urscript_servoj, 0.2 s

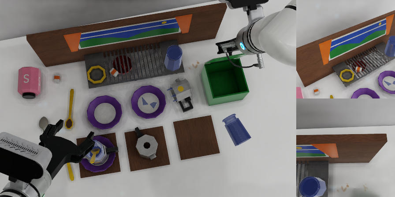R joints 57 93 67 63 50 -77 -145, 495 -192 156, 34 1 -94, 3 -100 0, 17. L joints 10 -103 -84 -128 137 -65 14, 349 176 188, 63 -39 -67, -52 -86 0, 62. Camera 174 51 929, 29 -5 -96, -16 -99 0
servoj([0.9982, 1.6214, 1.1760, 1.0984, 0.8737, -1.3474, -2.5340]) # right
rq_move(185) # right
servoj([0.1740, -1.7975, -1.4633, -2.2275, 2.3898, -1.1262, 0.2469]) # left
rq_move(0) # left

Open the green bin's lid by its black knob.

servoj([1.1241, 1.6450, 1.2018, 0.8399, 0.9497, -1.3600, -2.6504]) # right
rq_move(201) # right
